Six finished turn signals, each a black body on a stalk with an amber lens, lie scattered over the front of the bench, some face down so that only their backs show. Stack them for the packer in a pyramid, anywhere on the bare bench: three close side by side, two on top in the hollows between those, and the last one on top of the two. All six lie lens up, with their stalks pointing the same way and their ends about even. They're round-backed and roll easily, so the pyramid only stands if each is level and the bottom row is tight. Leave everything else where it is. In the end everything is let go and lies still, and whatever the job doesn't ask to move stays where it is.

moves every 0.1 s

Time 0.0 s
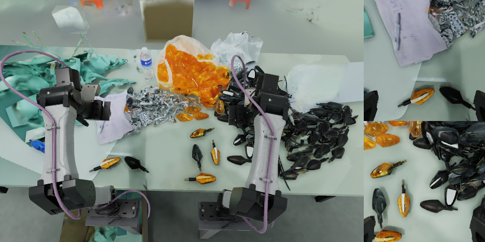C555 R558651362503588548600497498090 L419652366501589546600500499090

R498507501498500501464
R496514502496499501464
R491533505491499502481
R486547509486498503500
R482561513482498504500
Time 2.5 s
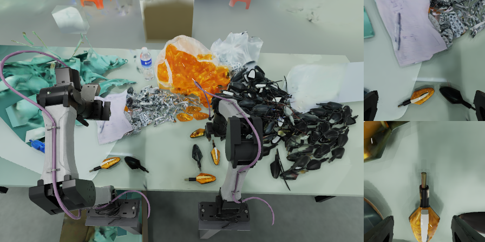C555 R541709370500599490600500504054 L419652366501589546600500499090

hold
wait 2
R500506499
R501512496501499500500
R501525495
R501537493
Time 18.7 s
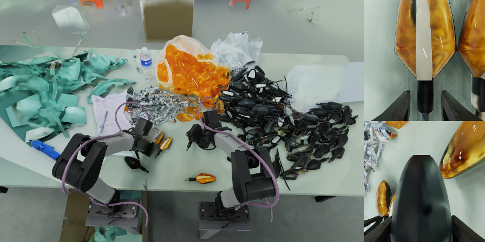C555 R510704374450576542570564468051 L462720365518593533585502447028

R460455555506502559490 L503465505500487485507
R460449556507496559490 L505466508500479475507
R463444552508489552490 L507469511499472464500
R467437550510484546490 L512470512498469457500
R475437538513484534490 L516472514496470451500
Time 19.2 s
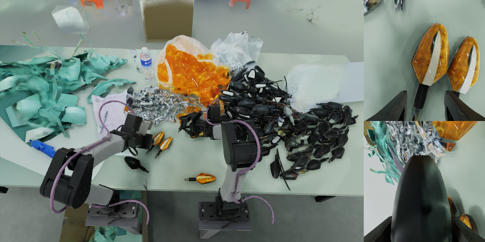C555 R499701391418541541523588458051 L462709369533584543593479470034

R482445525512485525490 L519470519496471446500
R489459509510488515490 L522466523496476443500
R494469504509491510490 L524461525496480440500
R498476501509494506490 L526456528494487439500
R499480502508495504490 L527456529492494438500
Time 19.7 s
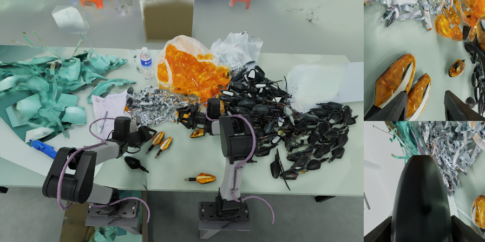C555 R495692397409522534509593463051 L466703375562557555565424506034

R500482502508496503490 L529453529488504439500
R501484503508497502490 L530450527487512441500
R501486503507498502490 L532446523487521449500
R500490502505498501490 L532442521490526457500
R499494501503499500490 L530447512495525470500
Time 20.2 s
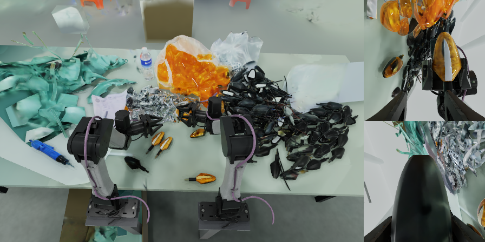C555 R495688398407518533507595469051 L477695388589516543504404527034

R499497501 L527461501497522481500
R500499500 L524475493498516490500
L523486492499511495500
L514493495500506498500
L507496499501503499500
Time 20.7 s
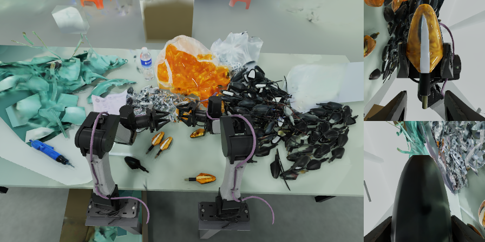C555 R495688398407517532507595470051 L486686388596502526493405532034

L502497502
L501497502
L501497503
L501497503
L501498502
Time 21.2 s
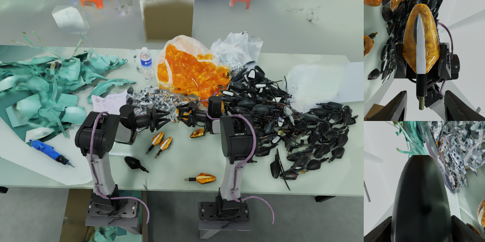C555 R495688398407518532508595469051 L486685388597501526493405531034

hold
hold
hold
hold
hold
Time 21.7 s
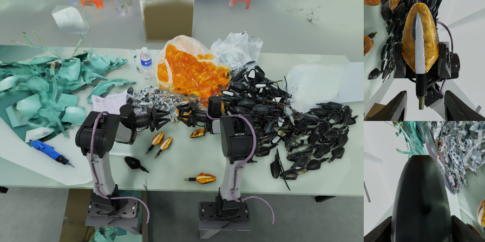C555 R495688398407518532508595469051 L486685388597501525493405531034

hold
hold
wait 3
L507501498500501501500
L514502496500502502500
L523502494500503503500
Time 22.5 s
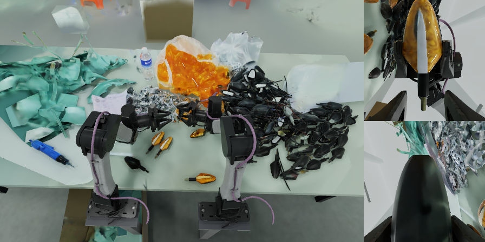C555 R495688398407518533508595470051 L488685388597501524494405530034

L527501495499504503500
L526500497
L524498499
L517500500498497501500
L512500501498497501500
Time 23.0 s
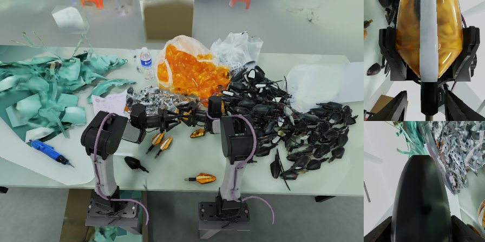C555 R495688398407518533508595470051 L499685385598503517498405530034

L505500503499497500500
L501500504499497500500
L500500503
L500500503
L500500502
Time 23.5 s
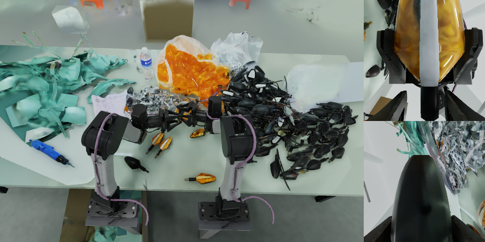C555 R495688398407518533508595470051 L500685385598503519498405530034

L501500502
L501500502499499500465
L501500501499499500465
L500500500498500500485
L500501499498500501486
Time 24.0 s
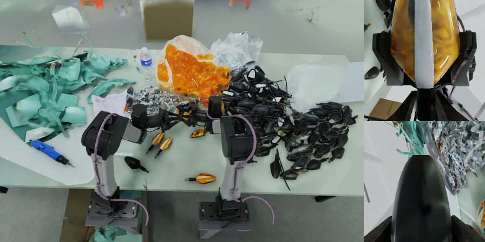C555 R495688398407518533508595470051 L500685386598503520497404529015

R500500500500500501522 L500501499498500501486
R500500500500500501522 L500501500498500501486
R508499499500500501519 L494502500
R516501496 L487498501
R524502495501501498500 L480499499503496501490
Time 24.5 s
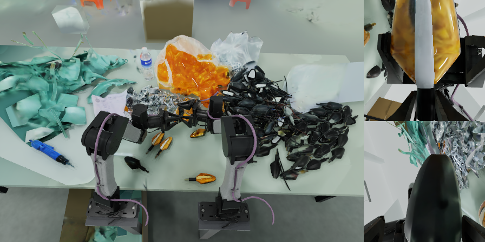C555 R496687398407517533507595471071 L500686386598505520498406533015

R529502494503502497500 L474501497504492503490
R530508492512503486482 L474508483509486513490
R528517489519504477482 L477509474516482523490
R528525490526502465491 L482512468522486535490
R528531491529500457500 L486520467523490544490
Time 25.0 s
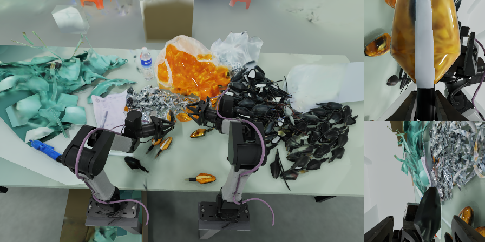C555 R508685398414526544526596494054 L491688377590522538514404524015

R528536493529494451500 L488532469520498551490
R529537494527489448500 L485544466516503555490
R528535494525482446500 L483549467514509557490
R528534492523476446500 L483541470514515557490
R526533489519470447500 L484532474516521554490
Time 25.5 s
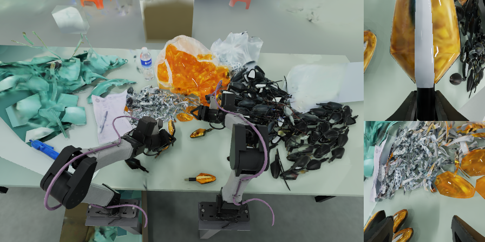C555 R516691399429551548569566531054 L491699364569562539565424506015

R525534486515465448500 L484525476516526552490
R524537484510460450500 L483525477516529549490
R523543482505457452500 L483526477514532548490
R522545478500453455500 L482528481512530544490
R521543476498450458500 L483525485510528539490
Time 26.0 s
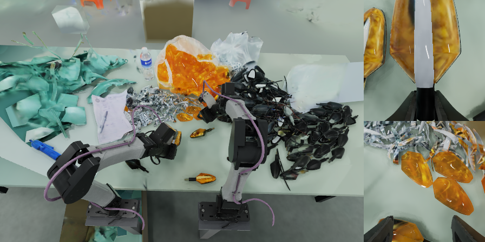C555 R525695401449577539568508573054 L490708353537588530590473466015

R518540474495446462500 L484522494509521529490
R517537473493444465500 L486519500507515520490
R517536472489442469500 L488516505506509512490
R517534471487440472500 L490515506504505507490
R516532470485444477500 L492512505503503503490
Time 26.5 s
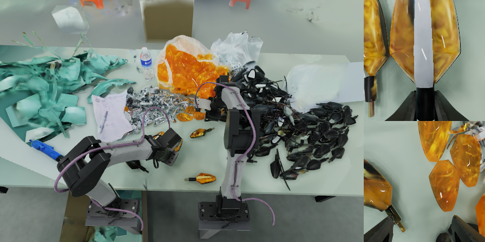C555 R532702402471594517502483599054 L486716351520593530585498448015

R514529467483449480500 L495508504502502502490
R511525466482461486500 L496504504
R508521469483470490500 L497503504
R506518471484481494500 L497503504
R504517473485488496500 L496503504
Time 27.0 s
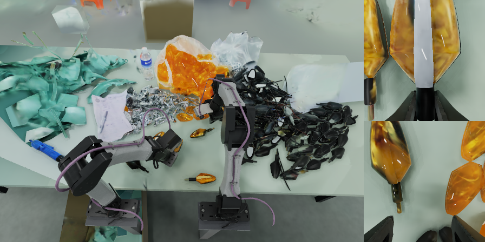C555 R535705400482598503462490592054 L486716351520593530585499447015

R502517475486493498500 L496503502
R501516477487496498500 L497502501
R500516478487497499500
R500516478487498499500
R500514480488498499500
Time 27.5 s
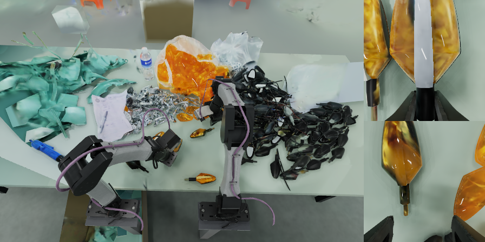C555 R536708397484599497458496591054 L485717352519593531584500446015

R499508484491499499500
R500502489495499499500
R500499494
R500499497
hold
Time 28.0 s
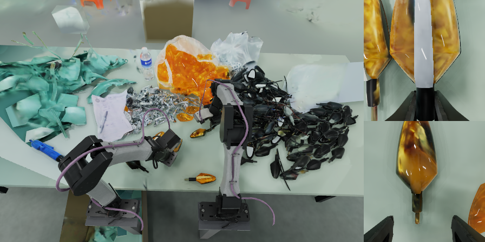C555 R536709394485598491457502590054 L485717352519593531584500447015

hold
hold
L498505498500501500490
L497510497500502501490
L497515497
L500517499
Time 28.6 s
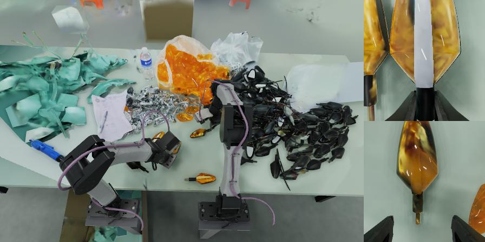C555 R535710393485598490457502590054 L484721350518594530584501446015

L502512501
R500498501 L503507502
R500498502 L504501503
R500498502 L504500503
R500498502 L502500502
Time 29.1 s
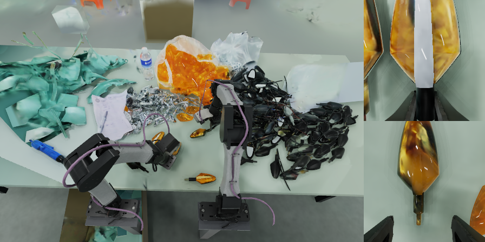C555 R535710393485598490457503590054 L484724351518593531584501445015

R500498502
R500498502
R500498502
R500498501
R500498501
R500498501
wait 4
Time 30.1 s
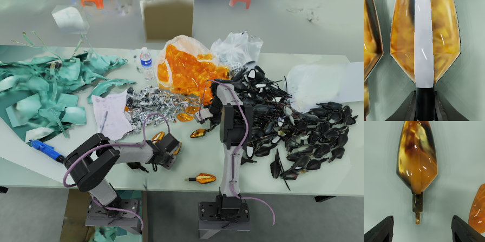C555 R535709394485598491457502590054 L484724351519593531584501445015

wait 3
L499500500
L497501502
L497501502
L498500502
hold
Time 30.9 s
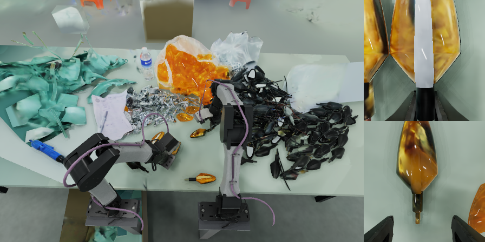C555 R535709394485598491457502590054 L483724352518593531584502445015

hold
hold
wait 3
L500500499499501499516
L500500499499501499516
L500493499499501500513
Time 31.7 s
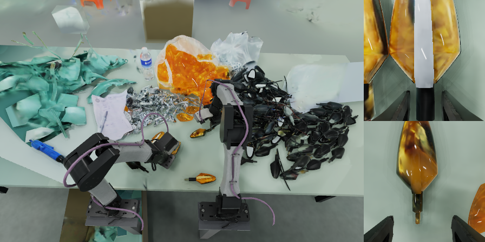C555 R535709394485598491457502590054 L483724352519593530583501445029

L499485498
L500474496500502501500
L502466496500503500500
L515465488500514501524
L524470477498524503524
